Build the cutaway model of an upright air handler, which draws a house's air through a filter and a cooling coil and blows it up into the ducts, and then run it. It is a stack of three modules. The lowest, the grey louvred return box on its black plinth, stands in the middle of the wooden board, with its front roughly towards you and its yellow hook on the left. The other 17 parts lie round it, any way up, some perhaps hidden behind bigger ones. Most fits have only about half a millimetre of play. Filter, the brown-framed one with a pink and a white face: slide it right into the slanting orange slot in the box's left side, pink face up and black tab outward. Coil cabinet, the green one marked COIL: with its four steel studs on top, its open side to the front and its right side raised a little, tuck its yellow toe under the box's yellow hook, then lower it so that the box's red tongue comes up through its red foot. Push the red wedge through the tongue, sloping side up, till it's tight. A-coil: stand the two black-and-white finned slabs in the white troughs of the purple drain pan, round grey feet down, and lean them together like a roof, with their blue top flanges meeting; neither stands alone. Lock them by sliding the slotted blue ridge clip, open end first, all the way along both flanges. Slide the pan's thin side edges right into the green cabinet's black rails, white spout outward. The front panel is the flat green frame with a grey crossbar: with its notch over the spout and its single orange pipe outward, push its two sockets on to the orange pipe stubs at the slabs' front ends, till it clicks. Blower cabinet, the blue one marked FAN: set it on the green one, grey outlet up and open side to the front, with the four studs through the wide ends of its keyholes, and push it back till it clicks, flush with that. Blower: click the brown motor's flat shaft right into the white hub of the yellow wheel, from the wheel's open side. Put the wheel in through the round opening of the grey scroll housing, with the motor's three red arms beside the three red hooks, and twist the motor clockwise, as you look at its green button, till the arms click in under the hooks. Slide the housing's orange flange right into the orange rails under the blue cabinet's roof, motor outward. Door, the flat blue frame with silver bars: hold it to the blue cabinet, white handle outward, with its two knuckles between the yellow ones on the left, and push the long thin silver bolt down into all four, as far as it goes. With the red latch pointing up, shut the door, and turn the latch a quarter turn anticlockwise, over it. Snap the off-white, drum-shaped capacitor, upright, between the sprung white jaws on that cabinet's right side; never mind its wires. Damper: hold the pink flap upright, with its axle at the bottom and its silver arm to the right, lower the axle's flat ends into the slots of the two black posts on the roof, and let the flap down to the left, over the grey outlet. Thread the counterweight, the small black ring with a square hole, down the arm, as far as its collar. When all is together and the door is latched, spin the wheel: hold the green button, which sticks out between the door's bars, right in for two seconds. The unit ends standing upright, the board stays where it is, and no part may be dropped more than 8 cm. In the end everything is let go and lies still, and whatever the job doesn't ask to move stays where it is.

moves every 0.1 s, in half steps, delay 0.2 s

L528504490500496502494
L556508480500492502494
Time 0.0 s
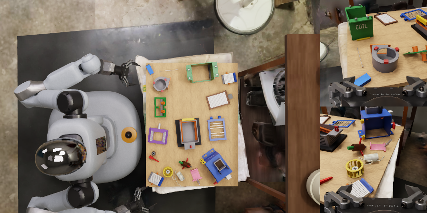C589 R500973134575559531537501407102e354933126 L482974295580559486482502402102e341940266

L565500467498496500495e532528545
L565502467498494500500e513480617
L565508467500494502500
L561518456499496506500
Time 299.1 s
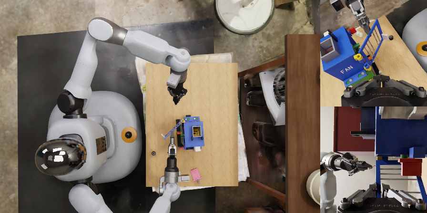C589 R523932223502500600500600500010e479873091 L527926254500578437409526532004e442859334

L521440455475478519497
L522440457477478517497
L523438455477478517497
L521442453475478517497
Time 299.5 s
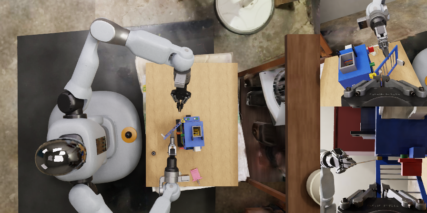C589 R523932223502500600500600500010e479873091 L530914245501565424402515512004e444859333

L519448452475478517497
L510476471486488510497
L504500488
L503506494498498500497
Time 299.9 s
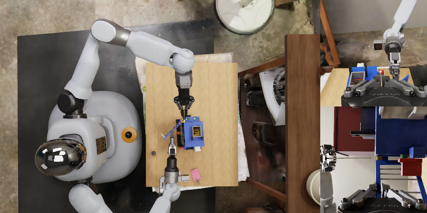C589 R523932223502500600500600500010e479873091 L534904236506552415400503495004e445859333

L501506494496498501497
L501508494
L503506496
hold
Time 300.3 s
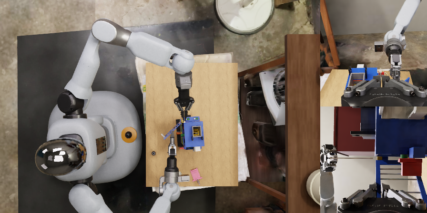C589 R523932223502500600500600500010e479873091 L535905235506550414400501493004e446860333

hold
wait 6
L500498502498498502497
L500506502
L500516502
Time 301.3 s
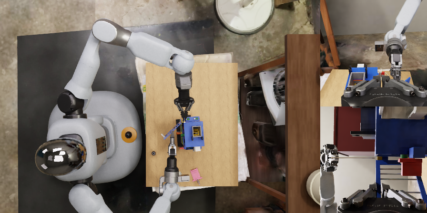C589 R523932223502500600500600500010e479873091 L535906234507550413400501493004e446861333

L498520500
L498520502
L499516504
L499520504
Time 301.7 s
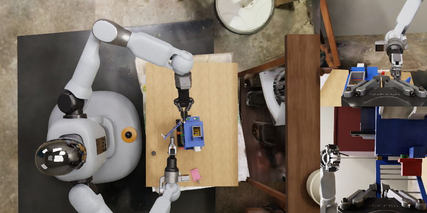C589 R523932223502500600500600500010e479873091 L535907234507549413400501493004e446861333

L499524504
L499528504
L499530504
L499528504
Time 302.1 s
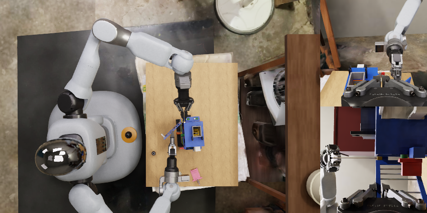C589 R523932223502500600500600500010e479873091 L535908234507548412400502493004e446862334

L497526506
L497526506
L497526506
L497526506
L497526506
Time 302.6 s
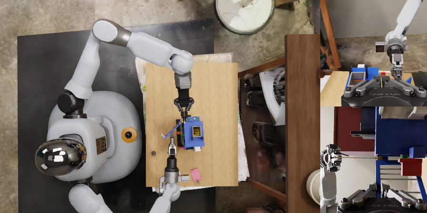C589 R523932223502500600500600500010e479873091 L535908234508547412400502493004e446862334

L499510504
L500506502
L500506502
hold
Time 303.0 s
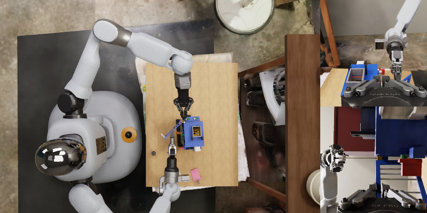C589 R523932223502500600500600500010e479873091 L535911234507549413400501492004e446862334

hold
L500520502
L500538502498500500497
L500548502
L500542500496500501497
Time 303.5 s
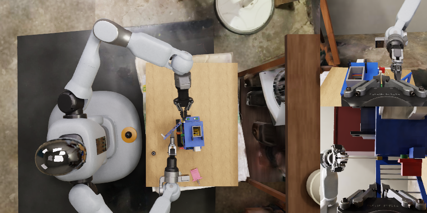C589 R523932223502500600500600500010e479873091 L535914234507549413400501492004e446863334

L500522498
L500516498
L500516498
L500520498
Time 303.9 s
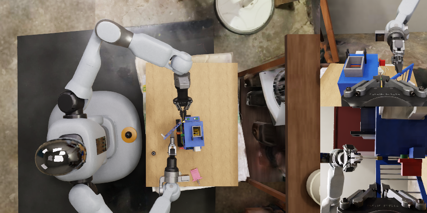C589 R523932223502500600500600500010e479873091 L535921235507548412400500492004e447866334

L498518498
L498510498
L500508498
L500510498
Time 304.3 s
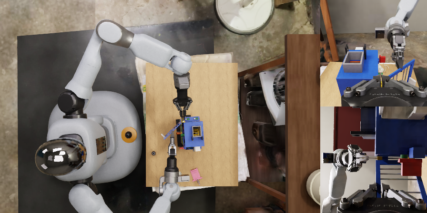C589 R523932223502500600500600500010e479873091 L535925235507548412400500492004e448867334

L500510498
L498508498
L498508498
L500510498
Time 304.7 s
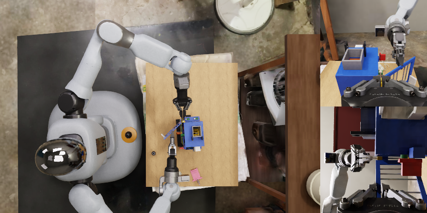C589 R523932223502500600500600500010e479873091 L535927235507548412400500492004e449868334

L500506498
hold
hold
hold
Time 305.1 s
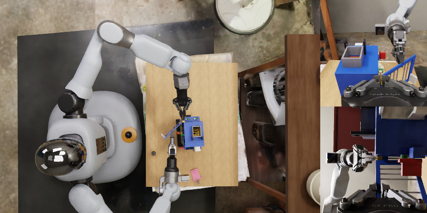C589 R523932223502500600500600500010e479873091 L535929235507548412400500492004e449868334

hold
L498500498500500500514
L498500498500500500512
L498500500500500500509
L502496500
L502494500
L502494500
